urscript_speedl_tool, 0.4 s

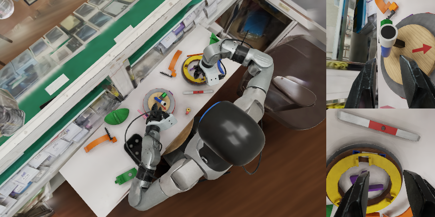R 164 830 355, -11 99 -12, -94 -14 -32, 37. L -25 808 206, 13 42 90, 46 77 -43, 24. Camera 919, 0 97 24, 100 0 0

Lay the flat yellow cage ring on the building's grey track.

speedl(in_tool([-0.002, -0.042, 0.023, 0.22, -0.13, -0.01]), a=5) # right
rq_move(135) # right
speedl(in_tool([0.000, 0.000, 0.000, 0.00, 0.00, 0.00]), a=5) # left
rq_move(184) # left
